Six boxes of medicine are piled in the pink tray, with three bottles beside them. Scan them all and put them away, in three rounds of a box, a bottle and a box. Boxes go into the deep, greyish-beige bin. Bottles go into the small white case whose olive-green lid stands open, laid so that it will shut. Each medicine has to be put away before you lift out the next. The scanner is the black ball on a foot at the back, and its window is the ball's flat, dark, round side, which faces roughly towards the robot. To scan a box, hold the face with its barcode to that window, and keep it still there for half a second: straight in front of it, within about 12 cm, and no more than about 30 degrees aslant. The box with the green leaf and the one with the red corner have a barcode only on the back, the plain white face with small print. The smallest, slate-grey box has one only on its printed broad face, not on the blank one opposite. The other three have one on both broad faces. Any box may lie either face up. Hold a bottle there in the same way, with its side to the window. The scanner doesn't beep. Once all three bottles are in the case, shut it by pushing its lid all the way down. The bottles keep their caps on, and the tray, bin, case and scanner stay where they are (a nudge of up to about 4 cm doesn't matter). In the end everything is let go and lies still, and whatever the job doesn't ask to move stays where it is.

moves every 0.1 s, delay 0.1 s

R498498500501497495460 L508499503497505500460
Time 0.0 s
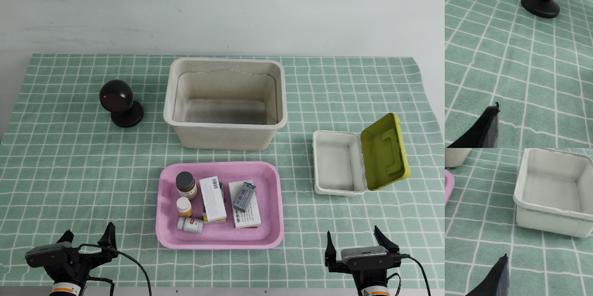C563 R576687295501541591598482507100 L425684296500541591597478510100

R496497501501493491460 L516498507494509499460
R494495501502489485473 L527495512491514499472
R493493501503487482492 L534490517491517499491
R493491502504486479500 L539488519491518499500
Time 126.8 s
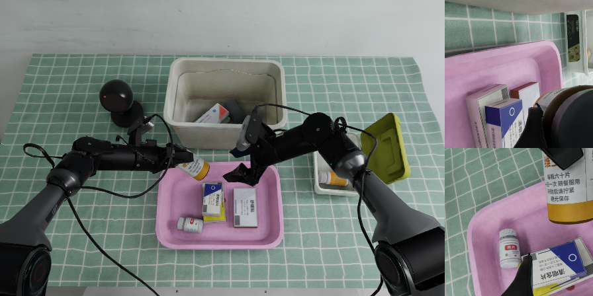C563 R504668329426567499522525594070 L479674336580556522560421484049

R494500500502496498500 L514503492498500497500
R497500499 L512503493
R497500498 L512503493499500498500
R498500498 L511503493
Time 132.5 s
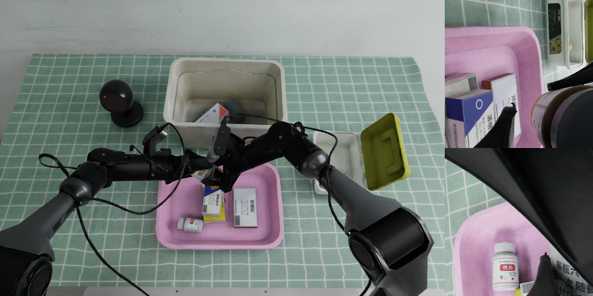C563 R490679328428569496517523596050 L488674331584550521554417486080

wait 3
L492496497
L484492495
R510501502502500499500 L474486491
R520501504503500497500 L468484488
R531502506504500494500 L479491486498502509500
R541501509506500493500 L492498485496502516500
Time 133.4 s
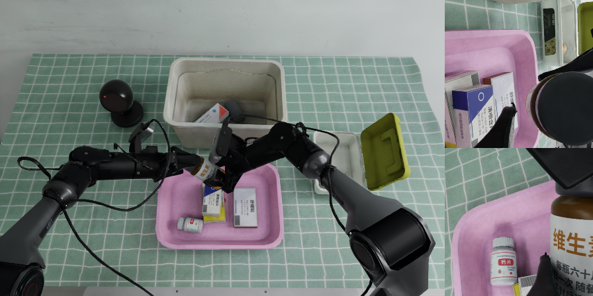C563 R493680329430571497518521596050 L480668330583550523554417486080

R546500509506499492500 L505505488496501520500
R547501508506498492500 L512510492497499521500
R546501507505498492500 L516513496498498520500
R546502507505498492500 L518514500499497520500
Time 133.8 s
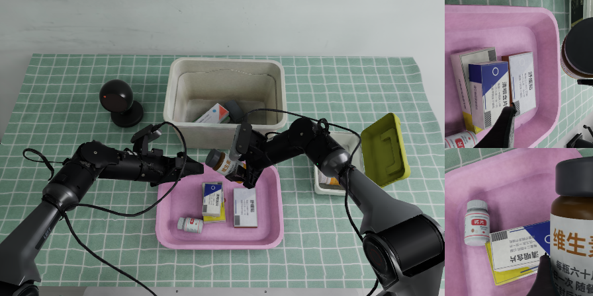C563 R507681333436577502520514597050 L483669325573567517569428488080

R546502507505498492500 L520516500500497520500
R546502508505498492500 L521519501500497520500
R545503508504498492500 L522522502500497520500
R545503509504498492500 L522522502501496519500
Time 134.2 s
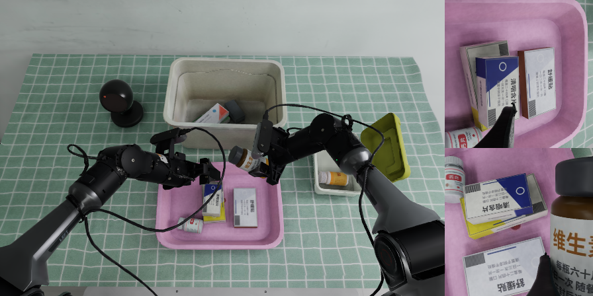C563 R521682336443582506520507598050 L491673323557581517582445488080

R545503510504498492500 L523521502502496519500
R545502511504497492500 L523520503503496518500
R544501512505497491500 L524520502504496518500
R543501514505497491500 L523521500503496518500
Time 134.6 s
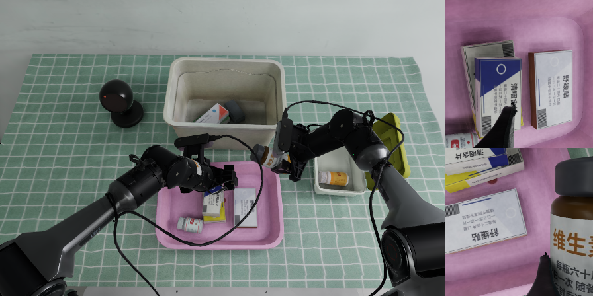C563 R535683339450586508518501598050 L500678323539590520592462490080

R543503514504498491500 L522522498503495518500
R544504515503498492500 L521522499504495518500
R544506515502498492500 L520521499505495518500
R544507515502498491500 L520520498506495517500
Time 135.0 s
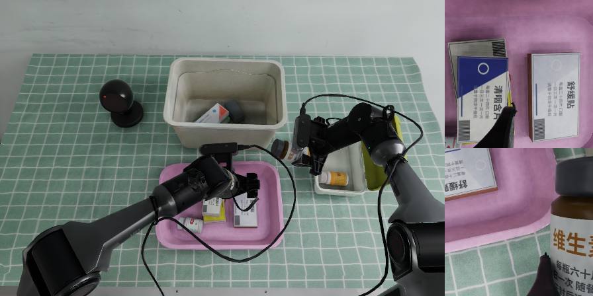C563 R549684344458590512517495598050 L509684321521594525598480493080

R544507515502498491500 L519519498506495517500
R543507516502498491500 L518519498506495516500
R543508516502498491500 L509513500505497512500
R543508517502498491500 L501508502503498507500
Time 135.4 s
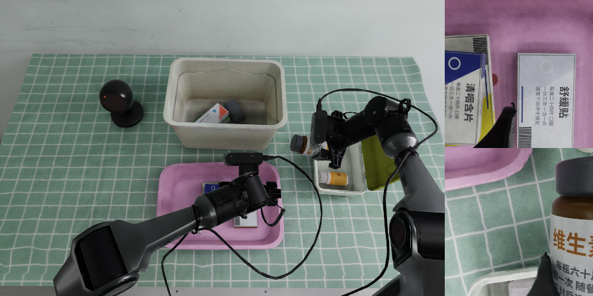C563 R562686350467593514515490598050 L517689320506595531600495496080

R542510516501498491500 L496504504502499504500
R542512516501498491500 L497503504502499503500
R541516516499498491500 L497503503
R539519515498498491500 L497503503
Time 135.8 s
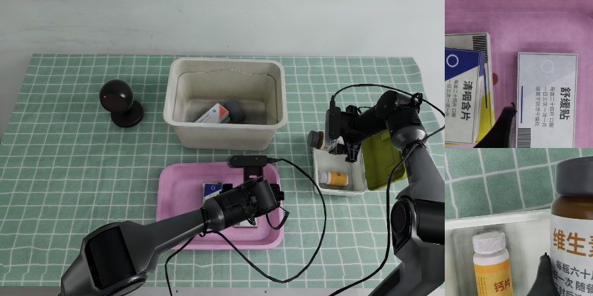C563 R575689355476596516512487598050 L518690320503595533600498498080

R532525512497498493500 L497503502
R525527508496498494500 L499502501
R517521505496498496500
R511518504498499498500
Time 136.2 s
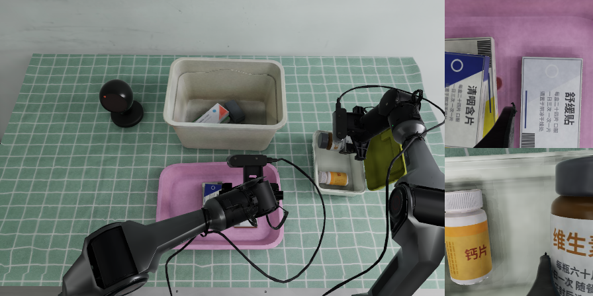C563 R584697359482598511509490599050 L517691320501594534600500498080

R507516502
R506512502
R505513501
R504514499
